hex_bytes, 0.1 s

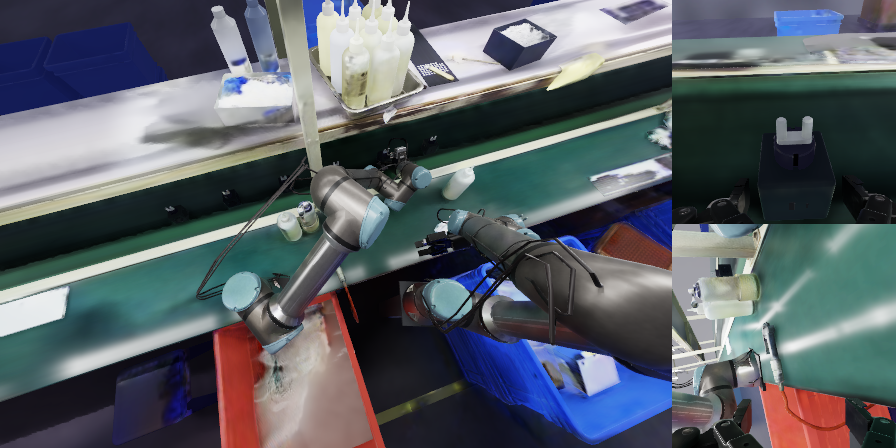R 287 767 236, -91 39 -15, 41 91 -10, 80. L 231 838 718, -25 58 78, 95 1 30, 80. Camera 873, -2 91 41, 100 2 0

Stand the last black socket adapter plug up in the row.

8008008008008008001597FE8037B580080080017A
